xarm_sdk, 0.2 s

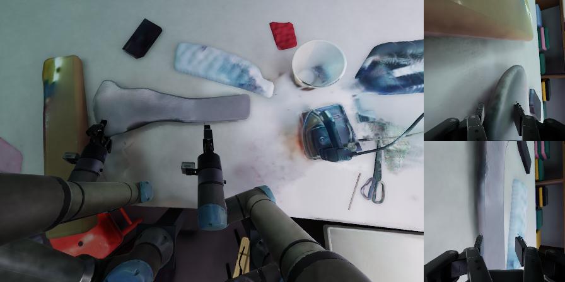R 457 33 95, 85 11 -52, 52 -2 85, 46. L 474 453 48, 86 13 -50, 51 -6 86, 42. Camera 354 -1 692, 12 3 -99, 4 -100 -2
right.set_servo_cartesian([457.2, 33.3, 95.0, 121.1, -4.2, 94.8])
right.set_gripper_position(444)
left.set_servo_cartesian([473.5, 453.1, 47.6, 120.1, -6.7, 94.6])
left.set_gripper_position(406)

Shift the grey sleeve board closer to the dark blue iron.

right.set_servo_cartesian([457.2, 33.4, 94.9, 121.2, -4.1, 94.8])
left.set_servo_cartesian([473.6, 452.9, 48.9, 119.6, -6.8, 94.6])
left.set_gripper_position(11)
